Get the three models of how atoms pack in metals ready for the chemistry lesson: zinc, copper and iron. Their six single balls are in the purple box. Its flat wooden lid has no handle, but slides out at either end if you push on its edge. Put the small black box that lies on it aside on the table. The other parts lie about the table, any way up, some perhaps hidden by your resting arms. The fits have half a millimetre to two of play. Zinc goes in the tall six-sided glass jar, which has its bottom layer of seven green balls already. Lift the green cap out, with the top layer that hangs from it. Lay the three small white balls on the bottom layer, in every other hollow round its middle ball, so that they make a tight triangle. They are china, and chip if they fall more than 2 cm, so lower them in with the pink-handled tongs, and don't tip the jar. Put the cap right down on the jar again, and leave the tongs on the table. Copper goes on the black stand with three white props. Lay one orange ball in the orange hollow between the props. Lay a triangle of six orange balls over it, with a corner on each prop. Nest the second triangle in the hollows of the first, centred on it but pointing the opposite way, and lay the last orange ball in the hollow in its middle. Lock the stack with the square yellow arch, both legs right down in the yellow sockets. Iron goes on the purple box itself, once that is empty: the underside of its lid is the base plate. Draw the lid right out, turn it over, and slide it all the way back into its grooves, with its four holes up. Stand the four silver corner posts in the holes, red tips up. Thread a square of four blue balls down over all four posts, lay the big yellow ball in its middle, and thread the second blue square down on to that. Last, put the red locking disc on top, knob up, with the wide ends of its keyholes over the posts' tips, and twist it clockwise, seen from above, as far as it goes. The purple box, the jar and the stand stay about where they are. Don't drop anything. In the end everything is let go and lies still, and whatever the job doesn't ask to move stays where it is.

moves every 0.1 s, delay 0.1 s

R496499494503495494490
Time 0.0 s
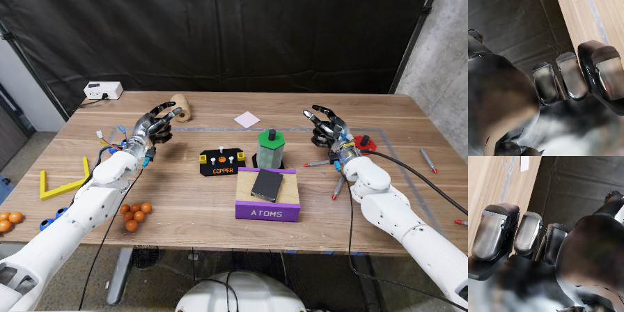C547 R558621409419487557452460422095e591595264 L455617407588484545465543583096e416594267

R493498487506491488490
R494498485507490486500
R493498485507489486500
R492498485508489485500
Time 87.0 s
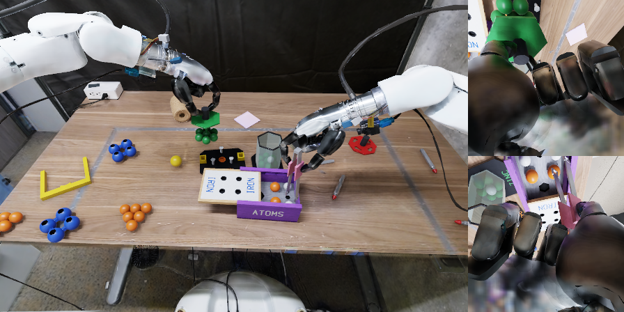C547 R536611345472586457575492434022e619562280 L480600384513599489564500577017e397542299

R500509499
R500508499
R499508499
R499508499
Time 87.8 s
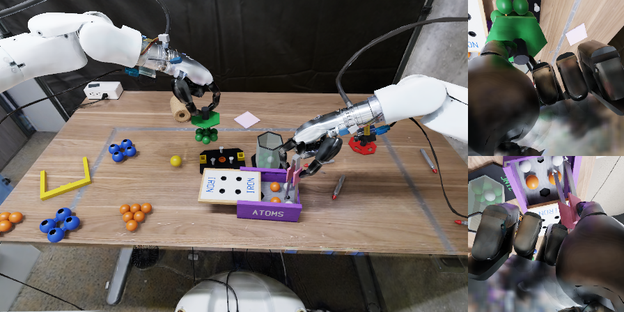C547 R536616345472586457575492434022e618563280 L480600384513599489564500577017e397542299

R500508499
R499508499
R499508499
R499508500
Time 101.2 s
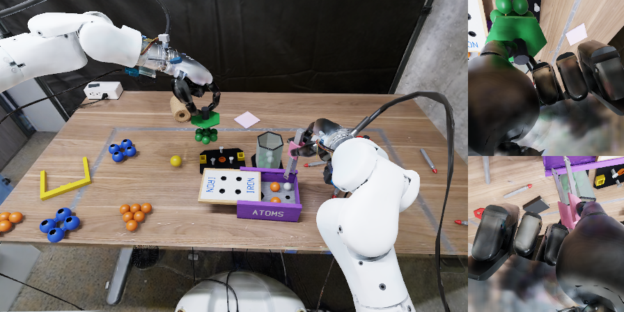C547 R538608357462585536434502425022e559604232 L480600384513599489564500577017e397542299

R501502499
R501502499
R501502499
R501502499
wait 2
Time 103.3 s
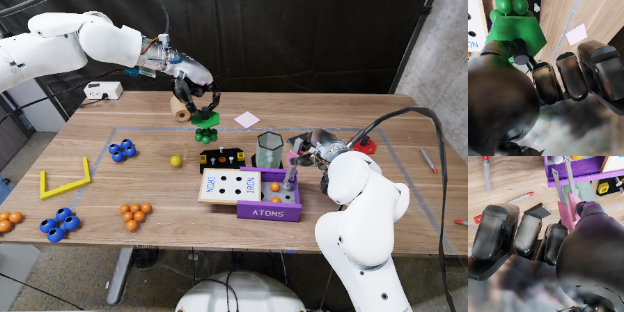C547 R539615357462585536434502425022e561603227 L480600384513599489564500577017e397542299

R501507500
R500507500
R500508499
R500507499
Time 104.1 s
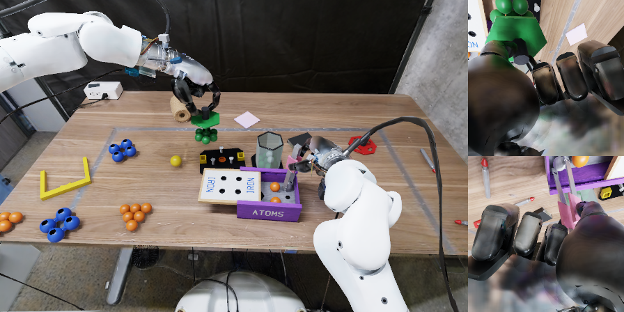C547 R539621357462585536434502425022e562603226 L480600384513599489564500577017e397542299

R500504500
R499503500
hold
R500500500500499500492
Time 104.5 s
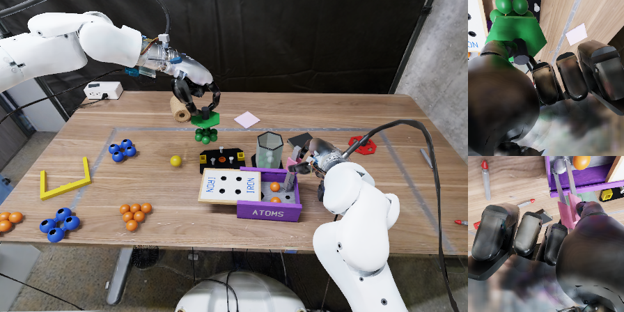C547 R539622357462585536434502425021e562602225 L480600384513599489564500577017e397542299

R500500500500499500492
hold
hold
hold
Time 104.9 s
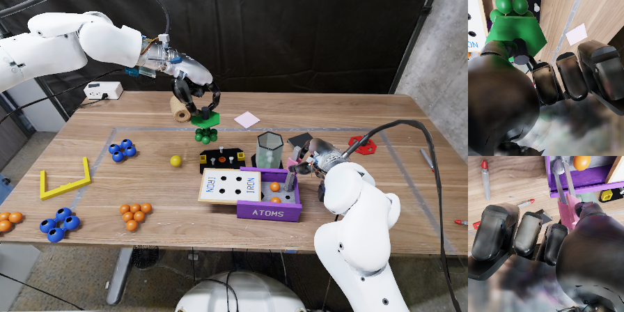C547 R539622357462586535434502425019e562603226 L480600384513599489564500577017e397542299

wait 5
R499490500
R499481499
R497466500
R496457499
R493457506502492501500
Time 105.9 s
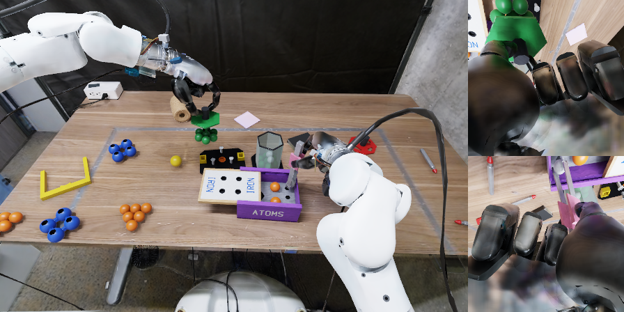C547 R539612355463586534434502425019e563603230 L480600384513599489564500577017e397542299

R491462512502485502500
R498467521502483499500
R501469527502483498500
R500472530502483498500
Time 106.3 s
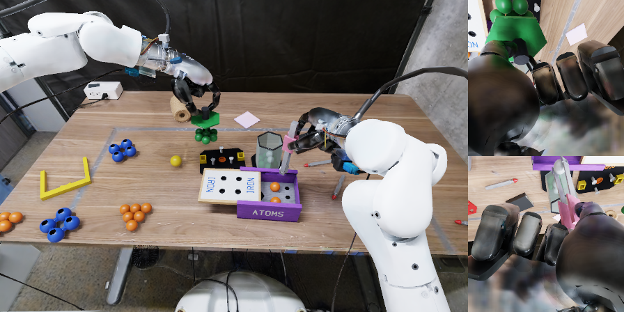C547 R533600360453585522456499410019e569603243 L480600384513599489564500577017e397542299

R501474532502484499500
R500476533502484499500
R500478534502484499500e533482550
R498481535502483499500e536477550
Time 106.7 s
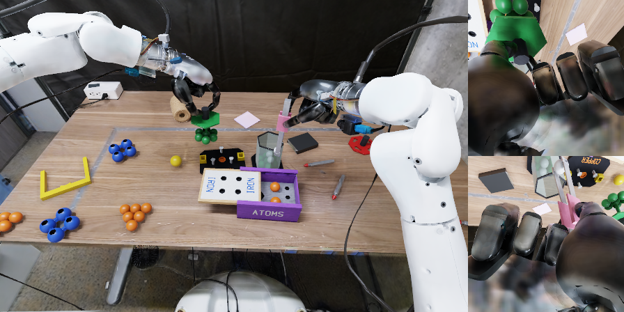C547 R529592370447584509482500402019e579600260 L480600384513599489564500577017e397542299

R500484537502483498500
R502490525501491498500
R502497523501492499500
R495504520500488500500e521480523
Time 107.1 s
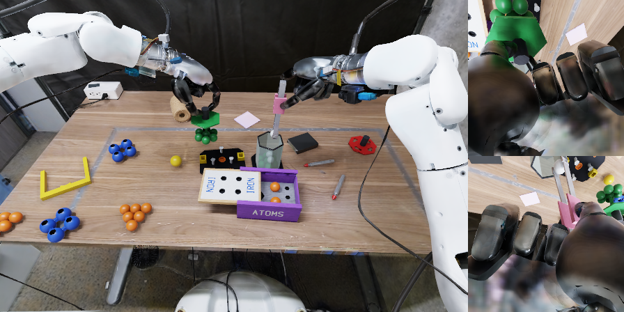C547 R527589380447585501501501400019e588593274 L480600384513599489564500577017e397542299

R498506522500490499500e523477524
R503509515500494498500
R500511507500495499500
R500512504500496500500
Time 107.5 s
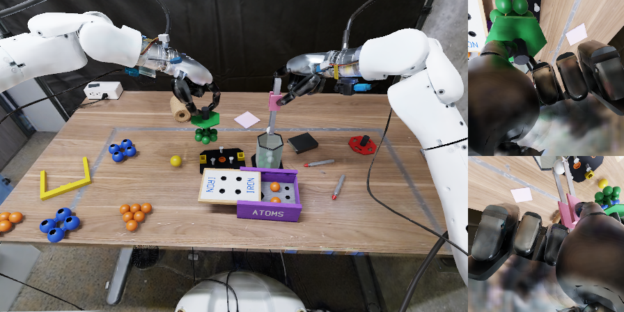C547 R527592385448585495513501401019e593587280 L480600384513599489564500577017e397542299

R500509503500496500500e511492503
R500508502500497500500e512491503
R502509503500497498500
R500509502499497499500
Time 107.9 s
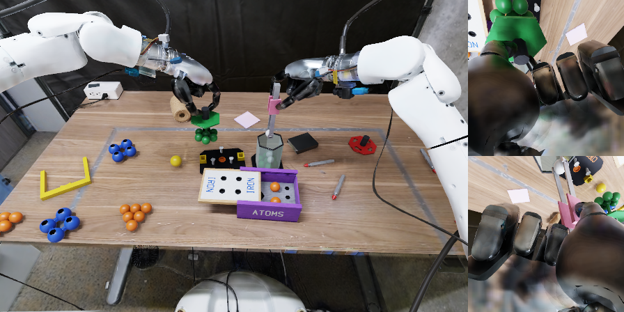C547 R527596386449585492518501402019e596585280 L480600384513599489564500577017e397542299

R500507502499497500500
R500504502
R500502502
hold
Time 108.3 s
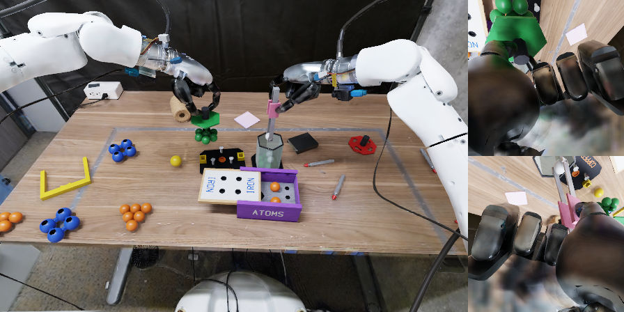C547 R527597386449585490520501402019e596585281 L480600384513599489564500577017e397542299

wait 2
R499512500
R497524499501501500500
R496534497
R494535495
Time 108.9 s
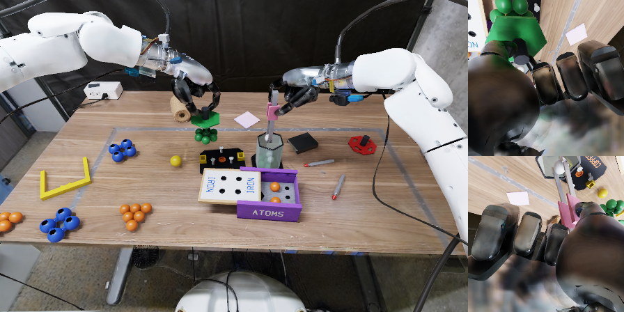C547 R526605387449586492519503402019e596586279 L480600384513599489564500577017e397542299

R496523497
R496519498
R497517499
R497519498
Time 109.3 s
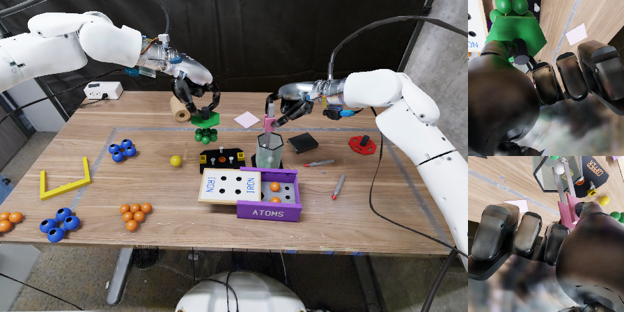C547 R525611386449585492519502402019e595588277 L480600384513599489564500577017e397542299

R497514498
R498511499
R499509499
R499510499
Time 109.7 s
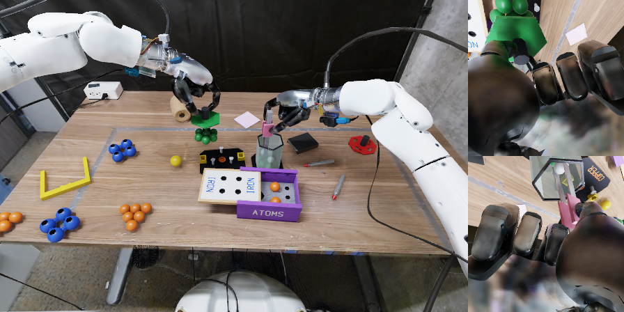C547 R524616386449585492520502402019e594589276 L480600384513599489564500577017e397542299

R499510499
R499510499
R499510499
R499507499
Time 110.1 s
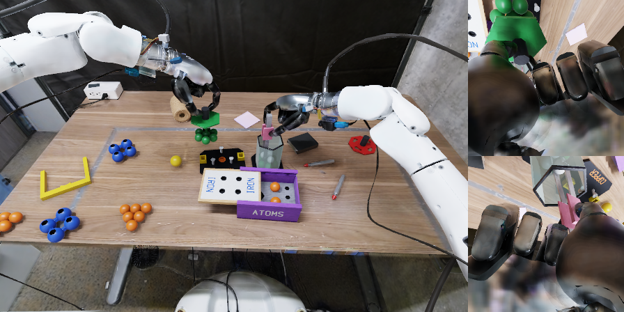C547 R524619386449585492520502402019e594589276 L480600384513599489564500577017e397542299

R499504499
hold
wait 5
R500500500500500500508
R500500500500500500508
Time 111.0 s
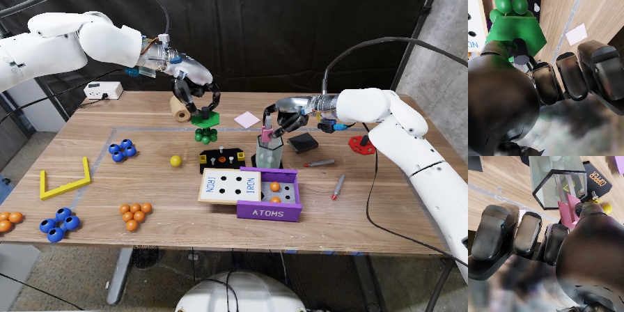C547 R524620386449585491520502402019e594589276 L480600384513599489564500577017e397542299

hold
hold
hold
hold
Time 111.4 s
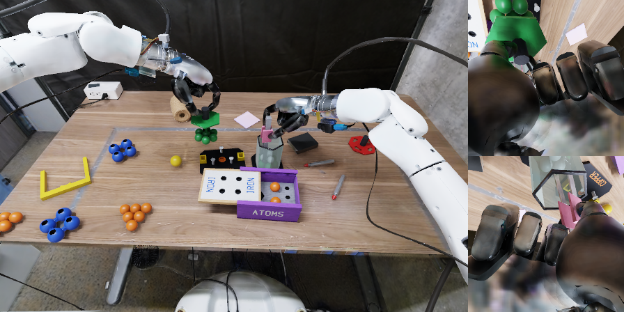C547 R524620386449585491520502402022e594589276 L480600384513599489564500577017e397542299

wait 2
R500497501
R499495502
R499492502
R499489502
R500488502
R500487502
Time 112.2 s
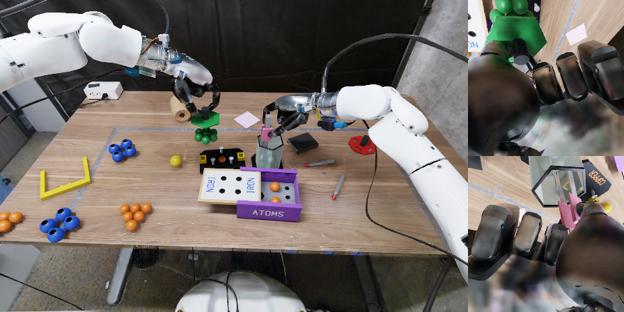C547 R524617386449586491520501402022e594589277 L480600384513599489564500577017e397542299

R501491502
R500494501
R501497501
R501498501
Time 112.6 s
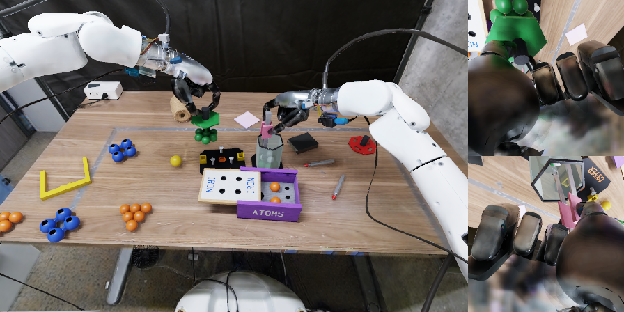C547 R524616387449585491520502402022e594588277 L480600384513599489564500577017e397542299

R501498501
R501498501
R501498501
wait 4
R504486500
R509471501
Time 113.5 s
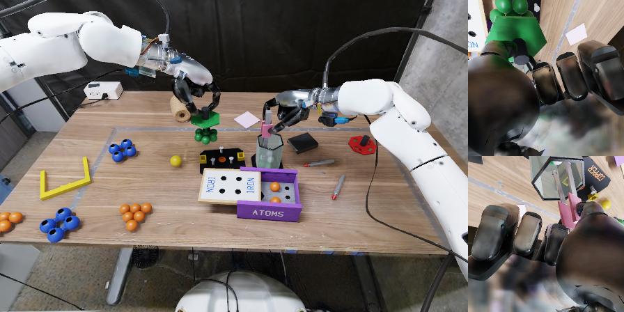C547 R525613386449585490520501402022e594588278 L480600384513599489564500577017e397542299

R507475503
R504474503
R502470500
R502468502
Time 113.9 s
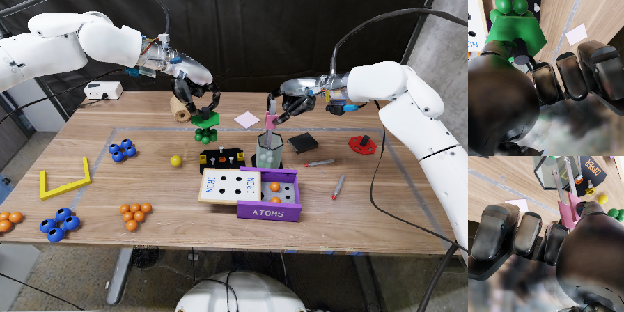C547 R526604386449585490520500402022e596586280 L480600384513599489564500577017e397543299

R507474500502498496500 L515498501501500499490
R511480495501495493500 L530497501
R512481495501495492500e519479511 L537496499501500498490
R516494493504494491500e524481501 L538497499501500498490
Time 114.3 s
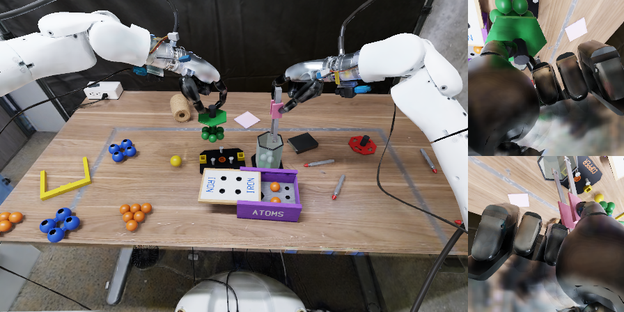C547 R530594385455588488525500403022e600582282 L488598385515598490563498577017e399543301

R522509489507492490500 L537499500502500499490
R522516486506492491500 L536499499
R523519486506492491500 L538498498501500498490
R523519487508492491500 L539498499
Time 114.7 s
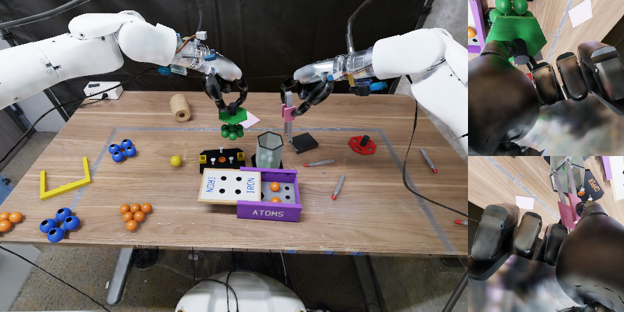C547 R538598380468594493536506407022e607577279 L501597386516598493562496578017e404545305

R522519488507493492500 L537499499501500499490
R523520486507492492500e518491482 L538500498501500499490
R523519486508492492500e519490482 L539501499501500499490
R524520486507493492500 L538501498501501498490
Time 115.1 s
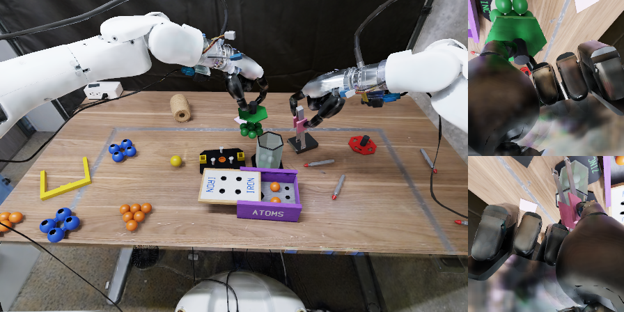C547 R546604376479598502547512413022e614574273 L515597386518598494561493579017e410548309

R524521484507492491500 L532510499501501498490
R527522483508490490500 L525520501501499499490
R522517486506493492500 L517521499
R523518486506493492500 L510512496
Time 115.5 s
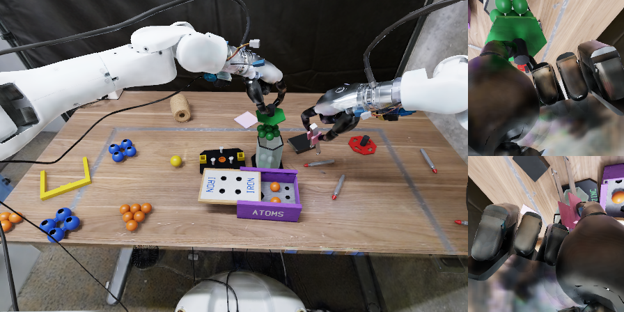C547 R555611371490599511558515420022e619571266 L526602386519598496561492579017e416551312

R525519484508491491500 L503503499e503507499
R520517485506493493500
R522516484506493493500
R525517482508490491500 L500502499
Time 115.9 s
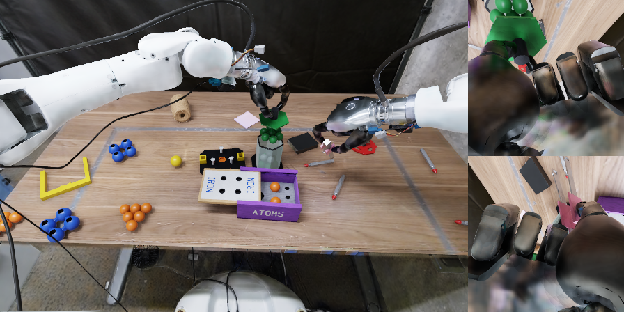C547 R564616366499598522569516429022e622568259 L526603386520598496561491579017e417552312

R521515484506493493500
R520515484506493493500
R524516482508491491500
R520514483506493494500
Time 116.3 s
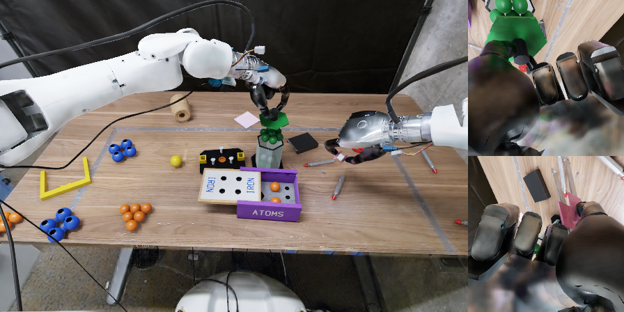C547 R574622361509594534579514440022e624567251 L526603386520598496561491579017e417553312

R520513483506493494500
R525515482508491492500
R520513483505493493500
R519512481505493494500e504491476
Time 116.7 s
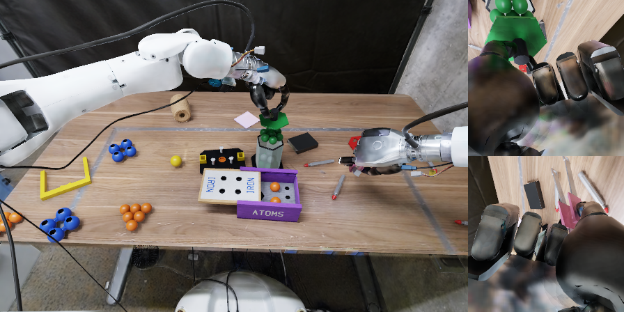C547 R583627355514589544586511450022e625566242 L526603386520598496561491579017e417553312

R524513481508490492500e504490471
R521513482506493493500
R520513481506493494500
R524513481508491492500
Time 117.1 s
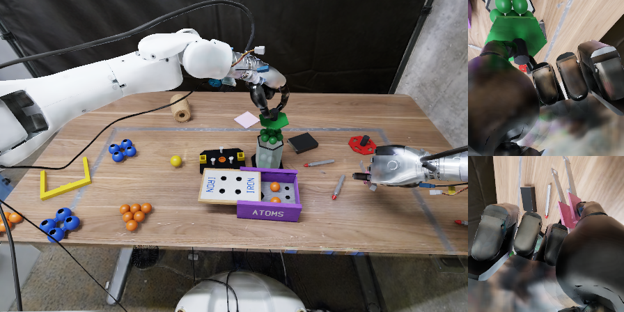C547 R593631350518580558593505463022e626563232 L526603386520598496561491579017e417553312

R521513481505493493500
R519514480505493494500
R525514481508491492500
R521514482506494494500
